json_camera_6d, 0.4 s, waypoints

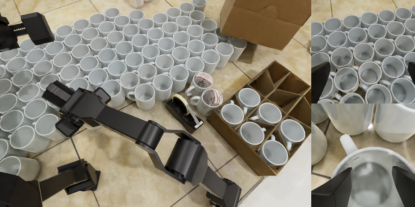R -264 31 597, -40 5 92, 65 -69 32, 47. L -351 -170 413, -26 -34 90, 94 -31 15, 86. Camera 642, 1 -42 -91
{"right": {"position": [-0.264, 0.031, 0.597], "rotation": [-0.650, -0.721, -0.240, 0.648, -0.690, 0.322], "gripper": 0.047}, "left": {"position": [-0.351, -0.170, 0.413], "rotation": [-0.224, -0.888, -0.401, 0.940, -0.305, 0.151], "gripper": 0.086}}

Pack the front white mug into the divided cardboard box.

{"right": {"position": [-0.258, 0.024, 0.574], "rotation": [-0.655, -0.720, -0.230, 0.648, -0.691, 0.320], "gripper": 0.079}, "left": {"position": [-0.351, -0.170, 0.413], "rotation": [-0.225, -0.889, -0.400, 0.940, -0.305, 0.151], "gripper": 0.086}}
